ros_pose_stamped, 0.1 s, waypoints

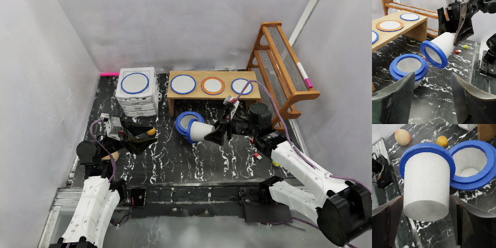R 218 -72 210, 31 92 -25, 82 -39 -41, 67. L 177 149 273, 40 -91 13, -91 -38 14, 49. Camera -122 11 846, 51 2 -86, 0 -100 -2
right_pose: {position: {x: 0.2181, y: -0.0721, z: 0.2102}, orientation: {x: -0.728, y: -0.312, z: -0.407, w: 0.456}}
right_gripper: {position: 0.0670}
left_pose: {position: {x: 0.1773, y: 0.1491, z: 0.2727}, orientation: {x: 0.575, y: -0.320, z: 0.599, w: 0.457}}
left_gripper: {position: 0.0491}

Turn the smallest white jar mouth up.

right_pose: {position: {x: 0.2062, y: -0.0472, z: 0.2708}, orientation: {x: -0.570, y: -0.413, z: -0.500, w: 0.504}}
right_gripper: {position: 0.0265}
left_pose: {position: {x: 0.1610, y: 0.1077, z: 0.2771}, orientation: {x: 0.478, y: -0.444, z: 0.562, w: 0.509}}
left_gripper: {position: 0.0480}
